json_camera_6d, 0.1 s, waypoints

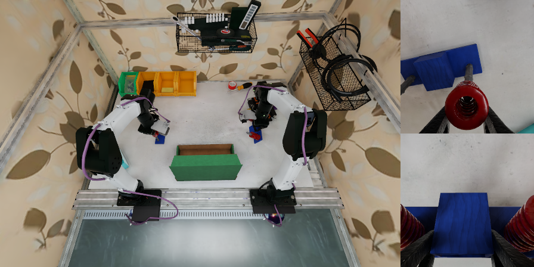R 288 -36 855, 3 55 84, 9 -84 54, 44. L -235 -10 844, 3 44 90, -27 87 -42, 28. Camera 840, -4 -48 -87
{"right": {"position": [0.288, -0.036, 0.855], "rotation": [-0.996, -0.054, 0.077, 0.087, -0.836, 0.542], "gripper": 0.044}, "left": {"position": [-0.235, -0.010, 0.844], "rotation": [0.963, 0.227, -0.148, -0.269, 0.867, -0.419], "gripper": 0.028}}

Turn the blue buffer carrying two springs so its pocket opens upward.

{"right": {"position": [0.319, -0.032, 0.852], "rotation": [-0.891, 0.201, 0.406, 0.031, -0.868, 0.495], "gripper": 0.000}, "left": {"position": [-0.235, -0.010, 0.844], "rotation": [0.962, 0.226, -0.151, -0.269, 0.869, -0.415], "gripper": 0.000}}
